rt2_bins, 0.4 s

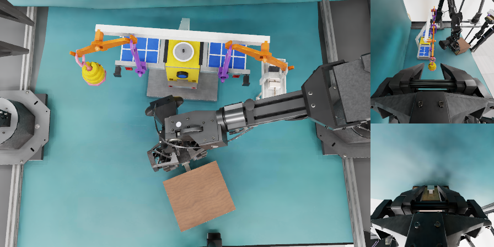R -97 -2 43, -20 -8 -98, 35 -94 1, 39. L 114 290 308, -6 -86 -51, -100 6 2, 49. Camera -150 0 778, 20 -1 -98, -2 -100 0

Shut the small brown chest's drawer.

0 127 117 176 130 117 129 1 128 128 128 128 128 128 53
